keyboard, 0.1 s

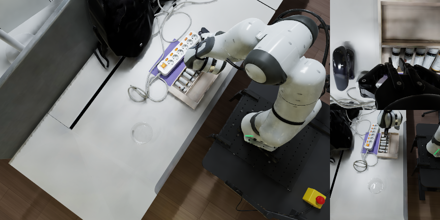R 195 1194 482, -13 99 10, -59 0 -81, 27. Camera 1231, 0 99 16, 100 0 0

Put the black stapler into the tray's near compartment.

> r8 x1
